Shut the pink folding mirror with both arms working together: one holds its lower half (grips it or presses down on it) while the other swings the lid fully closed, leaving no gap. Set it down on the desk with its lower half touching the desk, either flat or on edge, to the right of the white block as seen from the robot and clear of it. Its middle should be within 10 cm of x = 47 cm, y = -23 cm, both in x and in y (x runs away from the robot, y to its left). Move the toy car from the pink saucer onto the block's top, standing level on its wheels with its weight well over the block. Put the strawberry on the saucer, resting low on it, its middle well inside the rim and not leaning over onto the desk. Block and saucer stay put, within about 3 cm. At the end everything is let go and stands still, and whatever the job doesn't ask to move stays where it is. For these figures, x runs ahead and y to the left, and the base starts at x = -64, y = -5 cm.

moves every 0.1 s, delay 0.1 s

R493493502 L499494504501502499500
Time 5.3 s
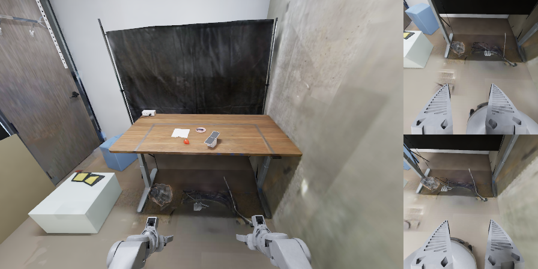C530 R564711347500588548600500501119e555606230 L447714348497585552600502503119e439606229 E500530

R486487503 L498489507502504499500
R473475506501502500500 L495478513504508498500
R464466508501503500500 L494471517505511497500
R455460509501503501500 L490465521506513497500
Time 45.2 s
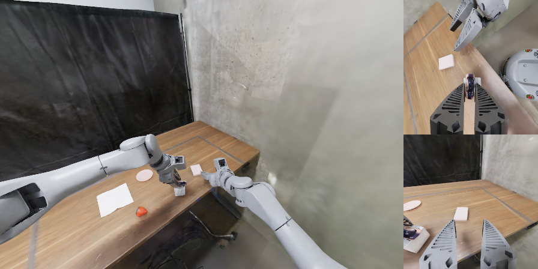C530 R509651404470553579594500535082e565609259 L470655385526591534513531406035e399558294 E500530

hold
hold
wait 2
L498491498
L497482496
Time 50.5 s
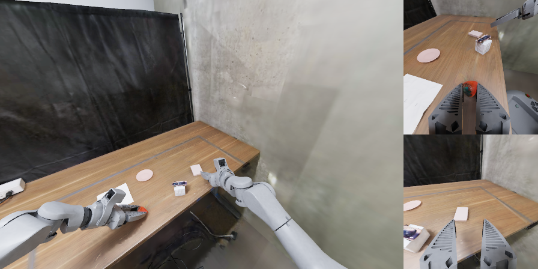C530 R509651404470554579594500535082e565609259 L429668356540573556581501441039e383568232 E500530

L500500500500500500495
L499489503500500500495
L498479505500500500505
L496470518500499499500
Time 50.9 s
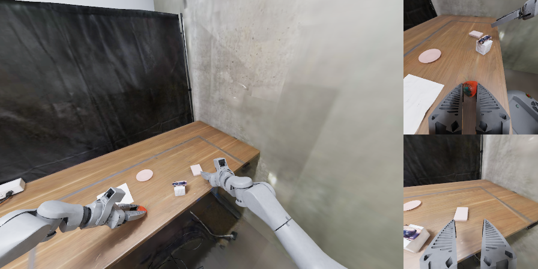C530 R509651404470554579594500535082e565609259 L428665357539573557581502442039e383568233 E500530

L495470528499497499500
L489478550500494500500
L485489564500491500500
L480488575502489499500
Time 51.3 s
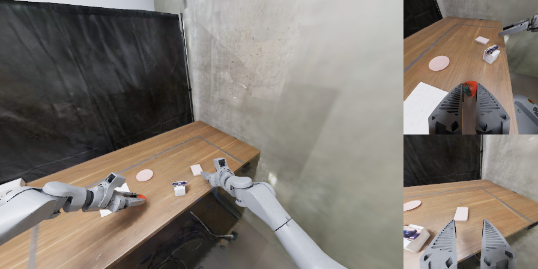C530 R509651404470554579594500535082e565609259 L425659369536574557584501446039e383567242 E500530

L480485579503489499500
L482487576502490499500
L481486574502490500500
L485493563502492499500
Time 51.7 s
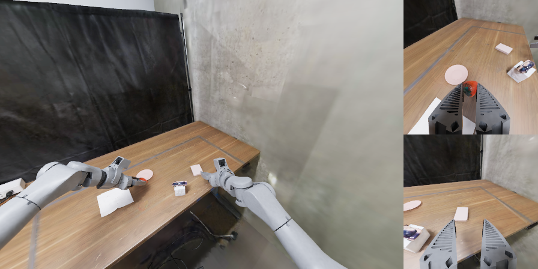C530 R509651404470553579594500535082e565609259 L417659396527574562591501458039e388571263 E500530

L490503551502495499500
L495508534
L498508523
L500504512
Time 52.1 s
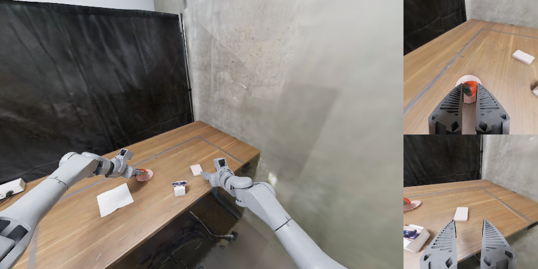C530 R509651404470553579594500535082e565609259 L412662413524573564593502464039e394571278 E500530

L501499505
L501498501
hold
hold
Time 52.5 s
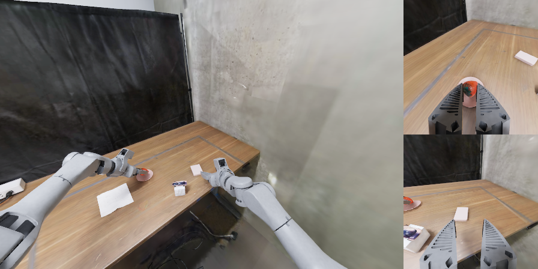C530 R509651404470553579594500535082e565609259 L412662415524572565593501464039e396571280 E500530

L501502500
L501503500
L501504500
L501504500
L501504500
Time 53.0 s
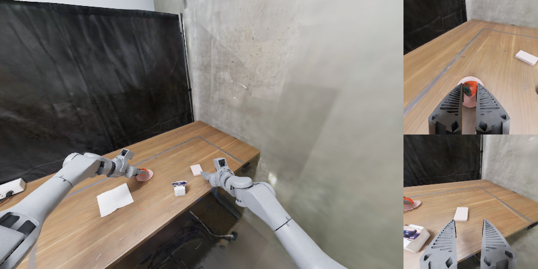C530 R509651404470553579594500535082e565609259 L412663415524572565593501464039e396571280 E500530

L501503500
L501503500
L501503500
L501503500
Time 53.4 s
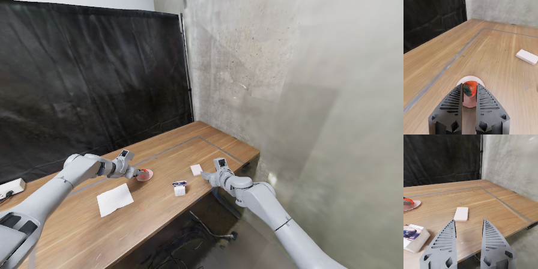C530 R509651404470553579594500535082e565609259 L412665415524572565593501464039e396572281 E500530

L501503501
L501503501
L501502500
L501503500
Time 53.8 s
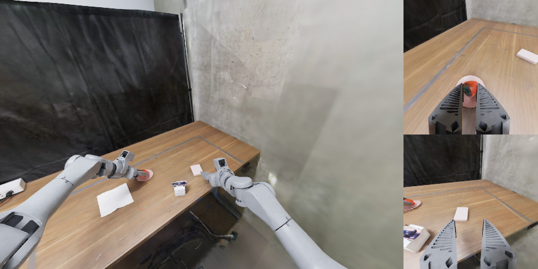C530 R509651404470553579594500535082e565609259 L412666415524572565593501464039e397572281 E500530

L501503500
L501503499
hold
hold
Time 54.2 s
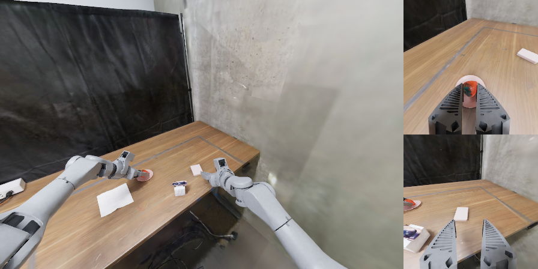C530 R509651404470553579594500535082e565609259 L413666415524572565593501464039e397572281 E500530

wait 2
L500501500499500500518
L500501500499500500518
L500499501500500500512
hold
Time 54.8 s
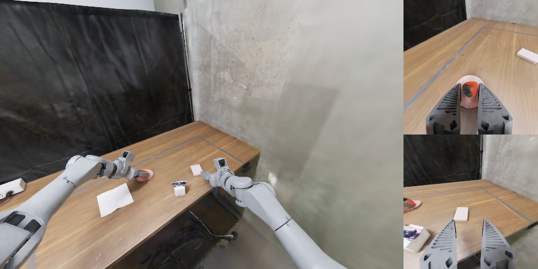C530 R509651404470553579594500535082e565609259 L413666416524573565593501464054e397572282 E500530

hold
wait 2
L498492495
L497483491
L494474487
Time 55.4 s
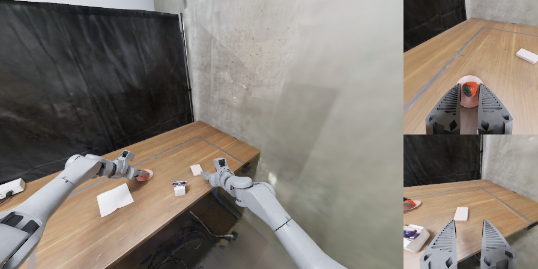C530 R509651404470554579594500535082e565609259 L412664415524573564593502464054e396571280 E500530

L494470484
L492464480
L492460478
L494469481
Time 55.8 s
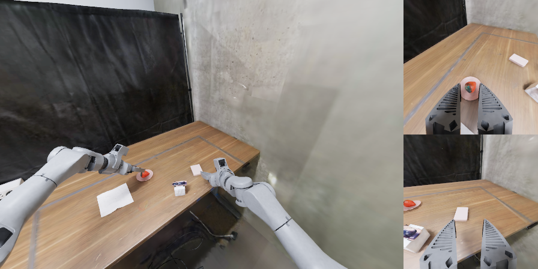C530 R509651404470554579594500535082e565609259 L410650409524572565593501464054e390569273 E500530

L496480486
L499491492
L500497497
L502500498
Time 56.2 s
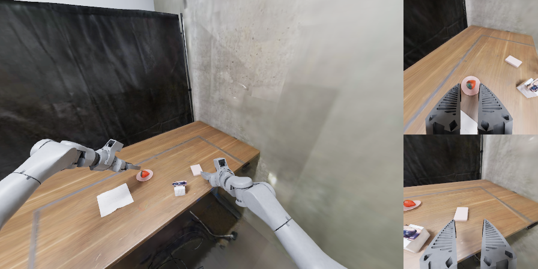C530 R509651404470554579594500535082e565609259 L408643405523573565593502464054e387566268 E500530

L502499499
L502499499
L502499500
hold
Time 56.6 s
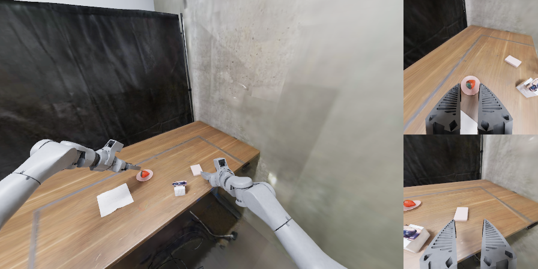C530 R509651404470554579594500535082e565609259 L408643404524573564593502464054e387566268 E500530

hold
hold
hold
hold
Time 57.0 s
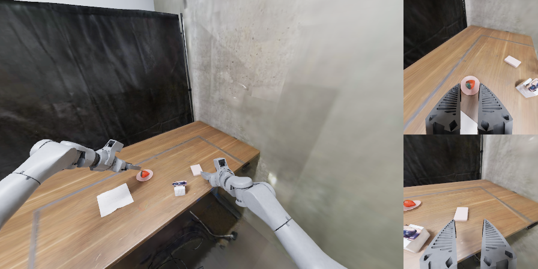C530 R509651404470554579594500535082e565609259 L408643404524573564593501464054e387566268 E500530

hold
hold
hold
hold
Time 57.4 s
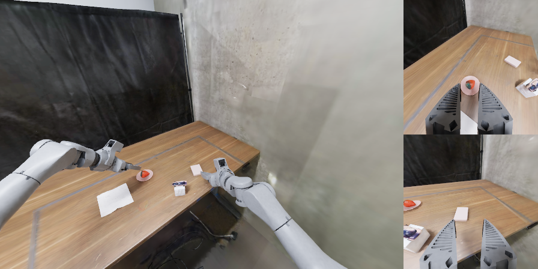C530 R509651404470554579594500535082e565609259 L408643404524573564593501464054e387566268 E500530

hold
hold
hold
hold
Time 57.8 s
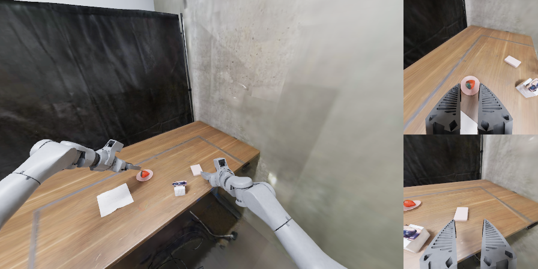C530 R509651404470554579594500535082e565609259 L408643404524573564593501464054e387566268 E500530

done
